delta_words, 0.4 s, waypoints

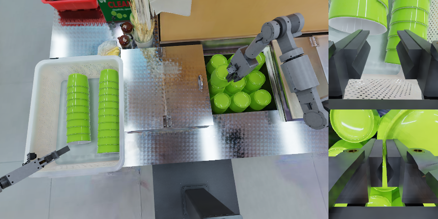R 323 821 374, -1 100 0, -38 0 92, 3. L -431 786 24, 48 71 51, 75 -64 19, 29. Camera 950, 0 97 25, 100 0 0

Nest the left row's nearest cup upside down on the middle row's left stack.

R right 1 down 41 away 1 tipaway 0 close 3 L right 38 down 45 away 18 tipnear 2 cw 1 open 1
